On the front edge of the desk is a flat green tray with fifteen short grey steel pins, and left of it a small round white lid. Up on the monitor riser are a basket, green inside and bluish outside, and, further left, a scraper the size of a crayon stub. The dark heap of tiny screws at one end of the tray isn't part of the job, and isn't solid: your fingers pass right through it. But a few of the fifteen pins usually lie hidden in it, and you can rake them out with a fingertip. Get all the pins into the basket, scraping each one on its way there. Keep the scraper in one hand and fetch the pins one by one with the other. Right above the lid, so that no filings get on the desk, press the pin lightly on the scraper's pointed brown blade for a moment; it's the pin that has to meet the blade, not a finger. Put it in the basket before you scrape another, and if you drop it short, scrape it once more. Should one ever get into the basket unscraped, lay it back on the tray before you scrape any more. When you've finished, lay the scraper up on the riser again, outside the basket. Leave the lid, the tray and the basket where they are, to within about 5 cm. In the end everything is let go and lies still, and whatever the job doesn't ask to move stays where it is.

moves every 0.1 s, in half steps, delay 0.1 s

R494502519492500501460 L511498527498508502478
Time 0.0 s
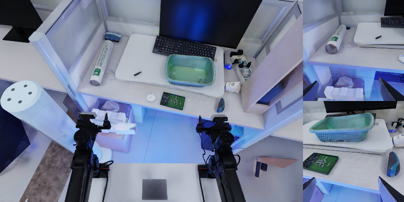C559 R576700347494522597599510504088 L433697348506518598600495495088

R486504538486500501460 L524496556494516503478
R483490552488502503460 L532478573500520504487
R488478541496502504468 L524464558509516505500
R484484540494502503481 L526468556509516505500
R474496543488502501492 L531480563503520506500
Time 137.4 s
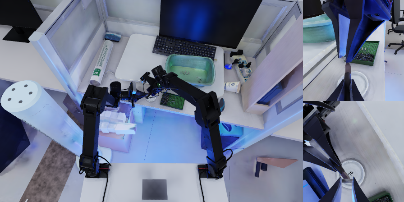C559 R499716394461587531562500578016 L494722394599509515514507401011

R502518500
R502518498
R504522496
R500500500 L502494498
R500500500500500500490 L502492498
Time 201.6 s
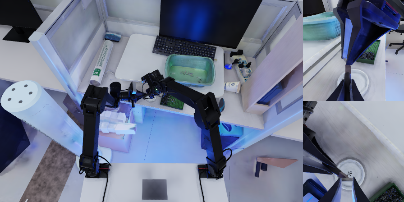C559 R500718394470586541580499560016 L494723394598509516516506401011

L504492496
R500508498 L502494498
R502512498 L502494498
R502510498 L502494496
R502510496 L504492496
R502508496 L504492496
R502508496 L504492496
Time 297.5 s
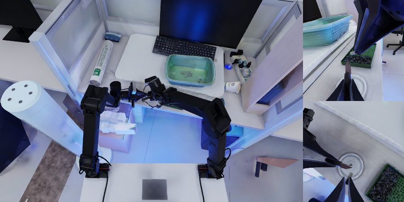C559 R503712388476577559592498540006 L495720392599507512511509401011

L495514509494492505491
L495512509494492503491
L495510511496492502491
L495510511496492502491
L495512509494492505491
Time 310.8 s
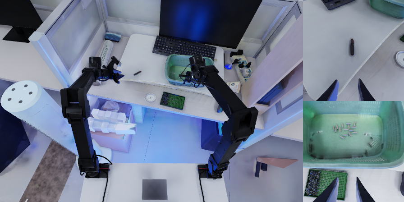C559 R559687397511582556598499483026 L457704418567556549561496421031

R506498497 L504482504506504497500
R504498498 L502490504
R504498498 L502492502
R506498497 L502496500
R506498497 L502496502
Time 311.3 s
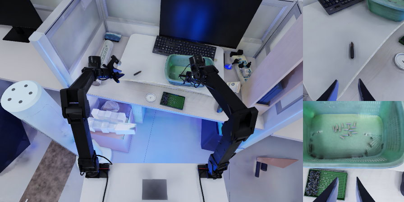C559 R559687397511582556598498483026 L458702419568554550561497421031

R506498497 L502496502
R506498497 L502496500
R506498497 L502496500
R504500498 L502496500
L502496500
L502496500
L502496502
hold
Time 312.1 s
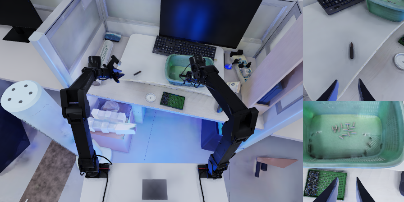C559 R560687397512582556598498482026 L458702419568554549560497420031

hold
hold
hold
hold
hold
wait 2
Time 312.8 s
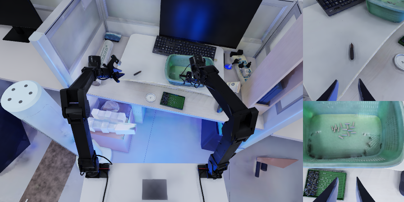C559 R560687397512582556598498482026 L458702419568554550560497420031

hold
hold
hold
hold
hold
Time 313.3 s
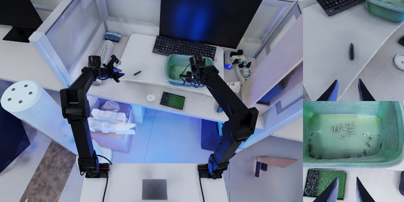C559 R560687397512582556598498482026 L458701419568553550560497420031

hold
hold
hold
hold
hold
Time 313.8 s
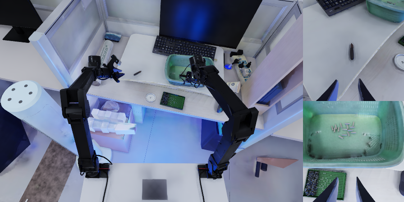C559 R560687397512582556598498482026 L458701419568553550560497420031

done
